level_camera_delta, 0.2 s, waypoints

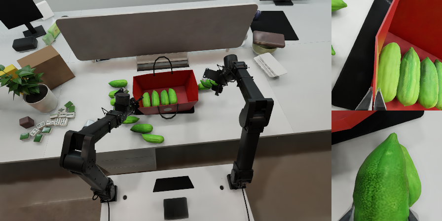R 259 794 633, -28 89 35, 33 -25 91, 49. L -184 809 527, 17 65 74, 80 -53 27, 3. Camera 918, -2 86 50, 100 2 0

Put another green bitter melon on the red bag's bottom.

R459456494500537501457 L500500500500500500497
